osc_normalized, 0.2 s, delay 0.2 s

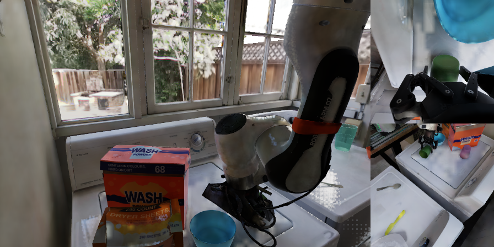R 416 64 27, 13 -38 -92, 95 32 0, 79. Camera 34 437 465, 88 -36 -30, -38 -93 1

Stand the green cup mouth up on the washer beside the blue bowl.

[0.007, -0.012, 0.004, 0.190, 0.068, -0.001, -1.00]
